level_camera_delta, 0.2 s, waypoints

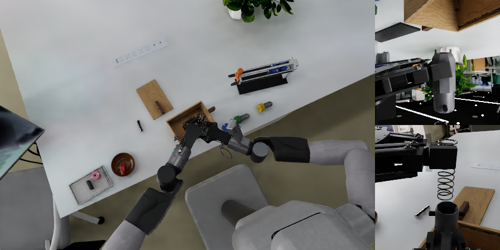R 46 963 204, -89 18 41, 45 24 86, 25. L 51 862 220, 44 24 86, -89 0 45, 14. Camera 1120, 0 98 22, 100 0 0

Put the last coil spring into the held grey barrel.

R500499500500500500487 L496507502500500500486
